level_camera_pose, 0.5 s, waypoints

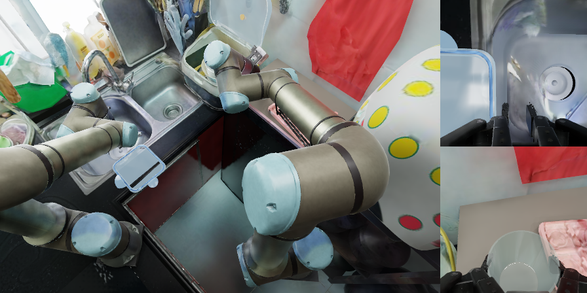R 178 709 662, 60 72 34, 49 0 -87, 70. L -412 914 516, 0 100 0, -71 0 71, 24. Camera 970, 1 88 48, 100 -1 0
R545677415560572534549500413070 L397728379500600500429500571024

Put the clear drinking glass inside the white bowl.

R523668447548576543553514417030
